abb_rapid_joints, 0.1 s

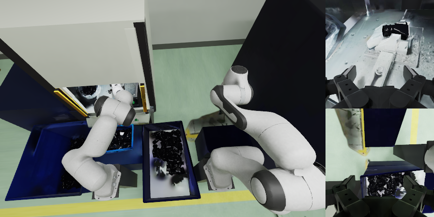R joints -1 -40 1 -155 0 113 46, 324 -387 295, -4 0 -100, -100 2 4, 85. L joints -38 59 27 -104 -61 201 -29, 727 382 42, 69 36 -63, 37 -92 -12, 85. Camera -121 -18 1128, 49 -1 -87, -7 -100 -2
T_ROB_R: MoveAbsJ [-1.0,-39.8,0.8,-154.6,0.1,112.6,45.8], vmax, fine, tool0;
T_ROB_R: g_MoveTo 84.9;
T_ROB_L: MoveAbsJ [-38.4,59.2,26.7,-103.7,-61.2,200.7,-29.1], vmax, fine, tool0;
T_ROB_L: g_MoveTo 84.7;

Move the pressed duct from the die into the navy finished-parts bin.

T_ROB_R: g_MoveTo 85.0;
T_ROB_L: MoveAbsJ [-31.1,61.7,22.6,-95.5,-51.3,204.9,-30.8], vmax, fine, tool0;
T_ROB_L: g_MoveTo 85.0;
